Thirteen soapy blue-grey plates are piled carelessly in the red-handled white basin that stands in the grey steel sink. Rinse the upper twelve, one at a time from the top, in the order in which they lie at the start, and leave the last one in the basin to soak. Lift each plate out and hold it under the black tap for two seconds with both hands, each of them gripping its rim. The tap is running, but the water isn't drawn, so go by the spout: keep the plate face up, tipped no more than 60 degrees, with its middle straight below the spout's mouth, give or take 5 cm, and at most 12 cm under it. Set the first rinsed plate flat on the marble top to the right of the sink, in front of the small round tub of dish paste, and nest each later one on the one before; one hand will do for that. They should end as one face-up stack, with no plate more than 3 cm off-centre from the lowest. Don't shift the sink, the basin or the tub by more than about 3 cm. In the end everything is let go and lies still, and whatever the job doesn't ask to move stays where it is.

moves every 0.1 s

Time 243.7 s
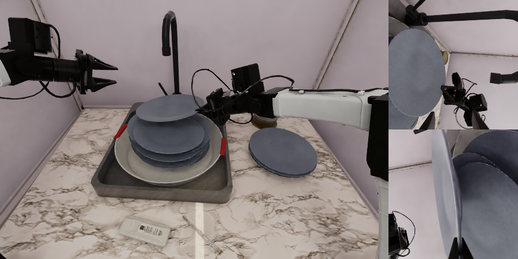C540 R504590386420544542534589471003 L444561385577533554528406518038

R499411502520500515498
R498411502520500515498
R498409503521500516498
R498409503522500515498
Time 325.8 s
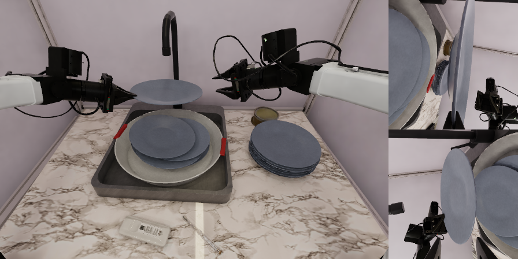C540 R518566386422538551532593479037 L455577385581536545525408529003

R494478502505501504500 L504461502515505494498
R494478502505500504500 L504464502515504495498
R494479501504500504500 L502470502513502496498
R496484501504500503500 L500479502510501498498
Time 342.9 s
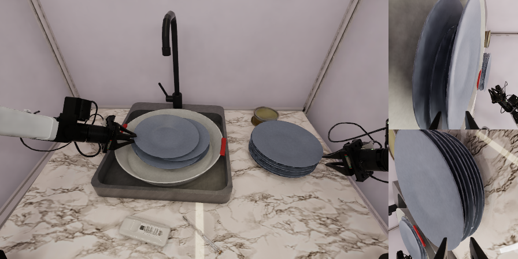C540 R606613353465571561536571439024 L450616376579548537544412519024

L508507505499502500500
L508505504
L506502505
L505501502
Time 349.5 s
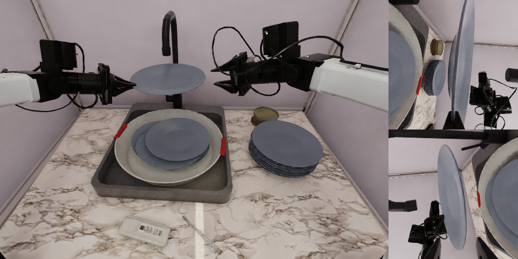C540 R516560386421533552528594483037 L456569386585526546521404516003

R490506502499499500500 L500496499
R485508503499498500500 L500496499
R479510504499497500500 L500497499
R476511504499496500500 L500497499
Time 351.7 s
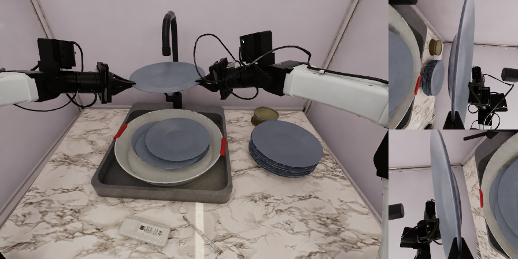C540 R504566390418531548528595485003 L456568386585526547520403516003

R501504498502499505500
R503503497501499504500 L502501499
R503501496 L502500498
R504499496 L502499498
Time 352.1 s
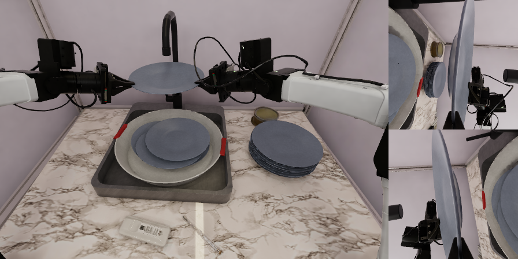C540 R503567390417528549525596487003 L455568387584526548522404515003

R504498495 L503499498
R504498495 L503499498
R504498495 L503499498
R504496496 L502499498
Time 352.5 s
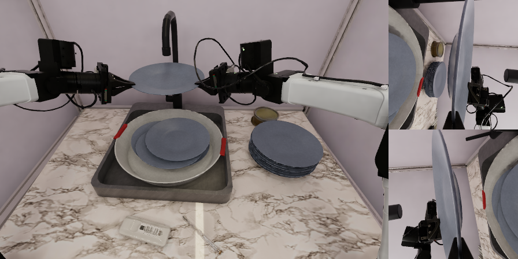C540 R504568390417527549524596487003 L455568387584527548522404515003

R503496496 L502498498
R501496496 L501498499
R501496496 L501498499
R500496496
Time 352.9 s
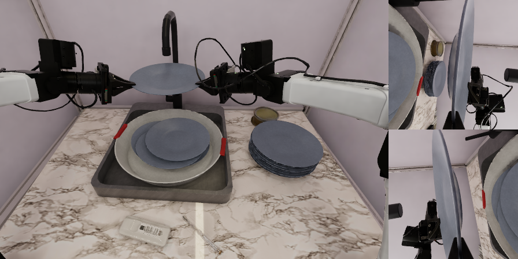C540 R504568390417527549524596487003 L456568386584527547522404516003

R500497497
R499497497
R499498498
R499498498
R499498499
R499498499
R499498499
R499499499
R499499499
R499499499
R499499499
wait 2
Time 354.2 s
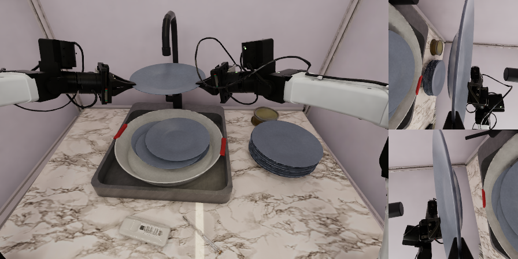C540 R504567389417528548524596486003 L456568386585526546521404516003

hold
L500499500500500501536
L500499500500500501536
L495500501499498502528
R499497503503502500498 L487510503495494505500
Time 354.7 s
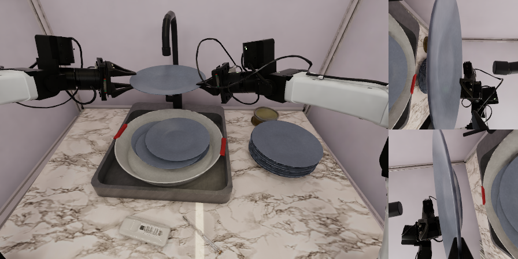C540 R505568389416528546523596484003 L457564385587522544519402511038

R505497501503503499498 L476505503495490507500
R512498499503504499498 L466499501495488509500
R529500494503506499498 L460496501494486510500
R544500490503509499498 L458494501495485511500
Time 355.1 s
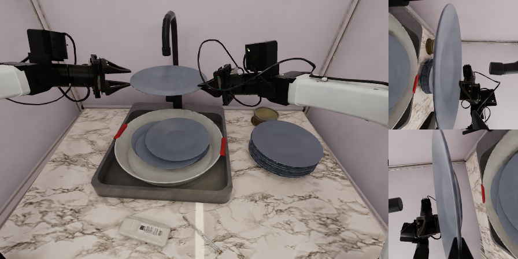C540 R507569385416529546523596483003 L452560385585523547521403510038

R565502485503512498498 L465497501495487510500
R580494487505515500498 L474513499491489509500
R590477487510517502498 L483536500484491508500
R591464486514517504498 L487548503481491508500
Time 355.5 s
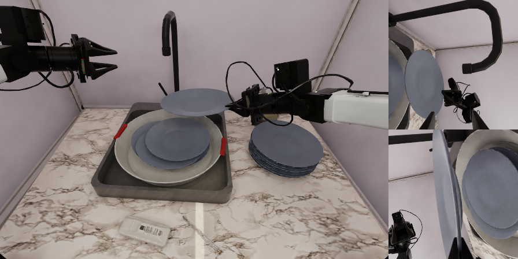C540 R531580377424539552527592470003 L447549385583520552523403501038

R588461485516516504498 L488548504481491507500
R585467484515514504498 L488546504482491507500
R583476483513513503498 L489545504482491506500
R583483483511512501498 L489545504483491506500
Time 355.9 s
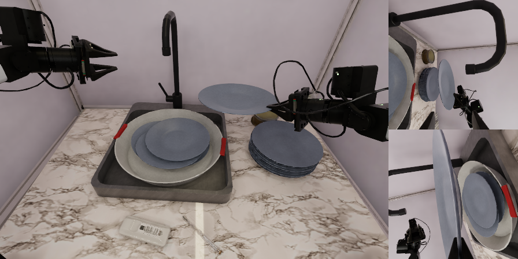C540 R560575369434534566520594471003 L446550385582522553524403503038

R583489481510512500498 L489543503483492506500
R582494479508511499498 L491540502484494505500
R578508479507510499498 L493534500486495504500
R574521479505509498498 L497527499489497502500
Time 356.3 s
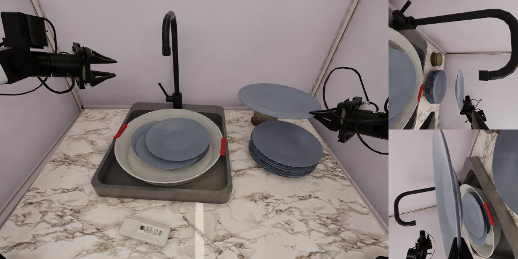C540 R588577362446531578514595472003 L444556386578529556527404512038

R557544485503506498498 L499520498491499501500
R542560492502504497498 L501512498494500500500
R523567500503501497498 L502504499497501500500
R511565508505498496498
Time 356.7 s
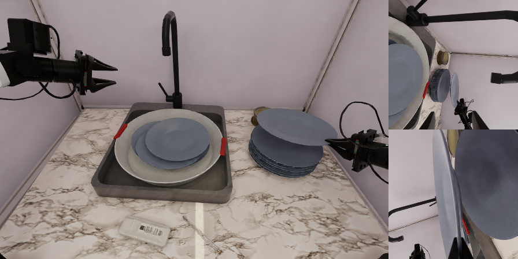C540 R601599356453538580511592463003 L443561385577534555528406519038

R508551513508498495498 L502498500
R507535515512499494498 L502495500
R507516515514499494498 L502493500
R507511513512500495498 L501493500
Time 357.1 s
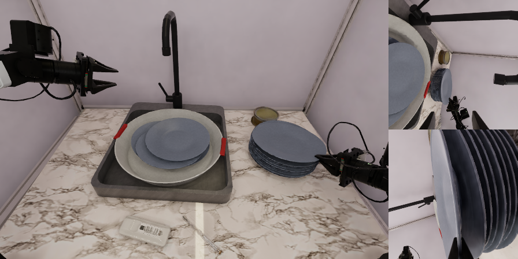C540 R601614357452537580513593465003 L443562385576535554528406520038

R507508510509500497498 L501493500
R505507508506501498498 L501493500
R505504506504501498498 L501493500
R505503505503501499498 L501495500
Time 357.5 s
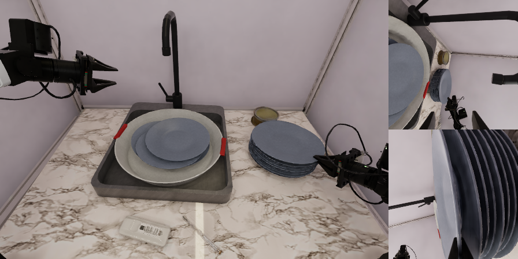C540 R601615359452534581515594469003 L443561385577534555528406519038

R505502505 L501497500
R505502505
R505502504
R504502504
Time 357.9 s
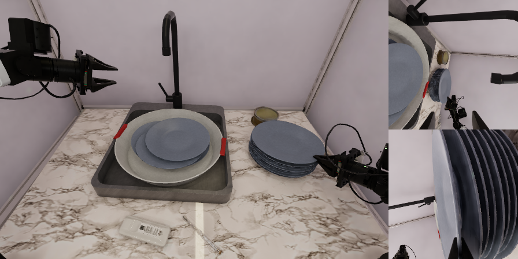C540 R602616359452533581515594470003 L444561385577534554528406519038

R504501503
R503501502
R503500501
hold
